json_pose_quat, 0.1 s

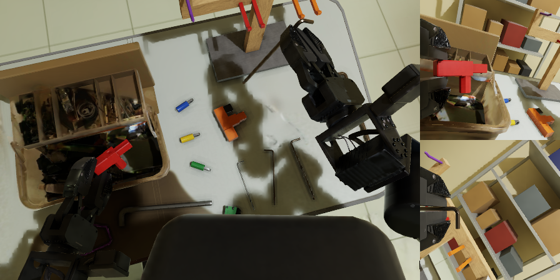R 420 -190 287, 98 13 -12, 4 -84 -54, 7. L 298 225 144, 86 -35 -38, -46 -19 -87, 24. Camera 156 24 780, 23 -5 -97, -23 -97 0
{"right": {"position": [0.420, -0.190, 0.287], "rotation": [0.229, -0.730, 0.168, -0.622], "gripper": 0.007}, "left": {"position": [0.298, 0.225, 0.144], "rotation": [0.223, -0.580, 0.595, -0.509], "gripper": 0.024}}

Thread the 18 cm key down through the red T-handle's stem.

{"right": {"position": [0.421, -0.182, 0.298], "rotation": [0.241, -0.712, 0.176, -0.636], "gripper": 0.000}, "left": {"position": [0.308, 0.212, 0.150], "rotation": [0.230, -0.557, 0.614, -0.510], "gripper": 0.000}}
